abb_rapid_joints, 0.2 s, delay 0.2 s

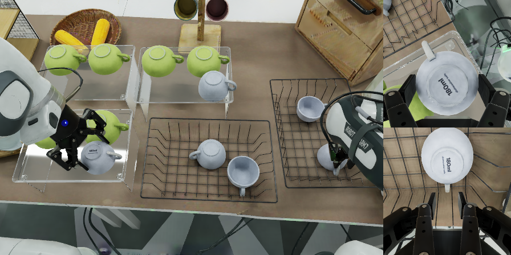R joints -30 -31 28 -157 16 119 -14, 317 -383 72, -15 1 -99, -1 -100 -1, 36. L joints -4 -45 0 -152 -21 96 120, 262 280 188, -17 -34 -93, -89 46 -1, 79. Camera -8 4 855, 47 6 -88, 6 -100 -3
T_ROB_R: MoveAbsJ [-30.2,-30.9,27.9,-157.2,15.9,118.7,-14.5], vmax, fine, tool0;
T_ROB_R: g_MoveTo 35.5;
T_ROB_L: MoveAbsJ [-3.6,-45.2,0.0,-152.3,-21.1,95.5,120.0], vmax, fine, tool0;
T_ROB_L: g_MoveTo 78.7;

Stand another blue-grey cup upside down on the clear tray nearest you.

T_ROB_R: MoveAbsJ [-30.2,-30.1,28.5,-158.3,16.3,120.6,-14.6], vmax, fine, tool0;
T_ROB_L: MoveAbsJ [-4.0,-44.4,0.5,-153.4,-21.5,96.6,121.6], vmax, fine, tool0;
T_ROB_L: g_MoveTo 38.2;
